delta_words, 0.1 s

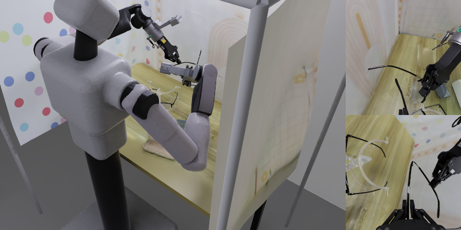R 48 828 1246, -25 56 79, 26 -75 61, 6. L 29 799 1318, 63 72 -28, -42 2 -91, 0. Camera 1060, 0 65 76, 100 0 0

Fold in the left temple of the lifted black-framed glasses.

R right 0 tipaway 0 close 6 L right 16 down 4 near 25 cw 1
